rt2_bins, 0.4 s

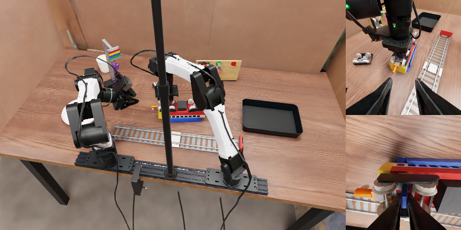R 305 66 89, 0 0 -100, 24 -97 0, 8. L 217 184 194, 46 -76 -45, -86 -51 -1, 32. Camera -472 -96 919, 65 11 -75, 17 -99 0

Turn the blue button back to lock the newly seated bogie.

0 128 128 128 128 128 130 193 128 128 128 128 128 128 163
